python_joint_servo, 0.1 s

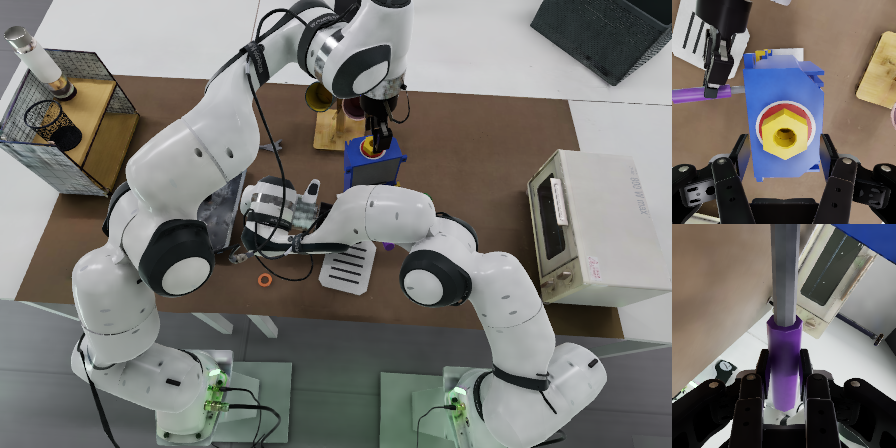R joints 35 58 37 -67 -52 37 44, 373 -83 112, -10 -98 -19, 47 -22 85, 26. L joints -17 27 -37 -65 14 88 -153, 511 -50 310, -2 -2 -100, 96 27 -2, 62. Camera -40 12 1045, 41 1 -91, 6 -100 1
right.servo_j([0.610, 1.010, 0.640, -1.176, -0.901, 0.640, 0.762])
right.gripper.move(0.026)
left.servo_j([-0.301, 0.477, -0.651, -1.132, 0.244, 1.543, -2.674])
left.gripper.move(0.062)

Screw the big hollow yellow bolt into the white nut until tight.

right.servo_j([0.593, 0.976, 0.636, -1.219, -0.915, 0.735, 0.906])
right.gripper.move(0.000)
left.servo_j([-0.344, 0.462, -0.587, -1.179, 0.241, 1.584, -2.692])
